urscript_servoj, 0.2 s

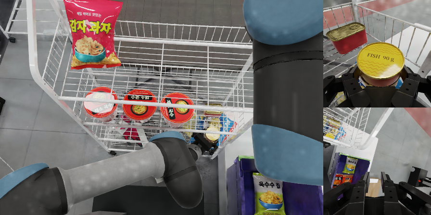R joints -179 -112 117 -107 -123 -23, 373 -247 361, 19 -54 -82, 28 -77 57, 22. L joints -243 30 57 -235 -72 -11, 477 -229 -465, 64 -58 -51, -67 -74 0, 71. Camera 149 7 756, 36 3 -93, 7 -100 0
servoj([-3.1324, -1.9596, 2.0336, -1.8710, -2.1461, -0.4091]) # right
rq_move(189) # right
servoj([-4.2464, 0.5159, 1.0011, -4.0949, -1.2529, -0.1963]) # left
rq_move(42) # left

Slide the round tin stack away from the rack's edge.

servoj([-4.2676, 0.5256, 0.9893, -4.0951, -1.2355, -0.2087]) # left
rq_move(163) # left
